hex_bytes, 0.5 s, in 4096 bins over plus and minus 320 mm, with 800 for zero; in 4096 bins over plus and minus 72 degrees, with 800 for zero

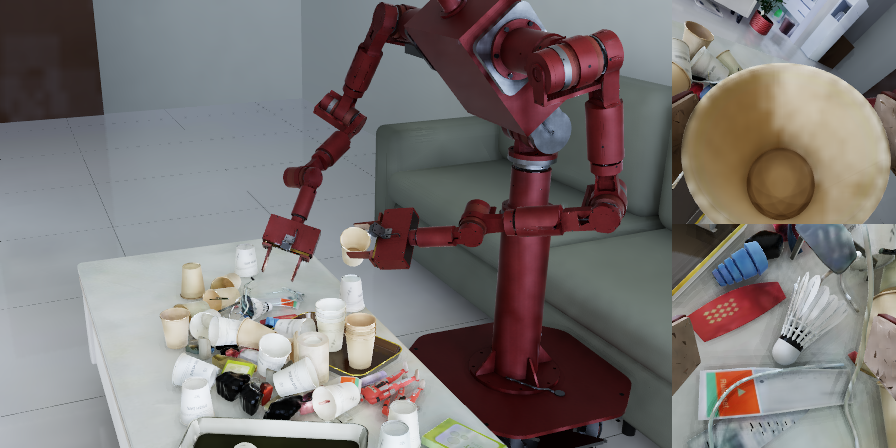R -152 845 1944, -32 75 -58, -95 -27 18, 74. L 49 686 1764, -88 21 42, 22 -61 76, 72. Camera 955, 0 34 94, 100 0 0

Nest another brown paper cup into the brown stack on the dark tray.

69FB9C69880D6C18850008008008008008008000C6
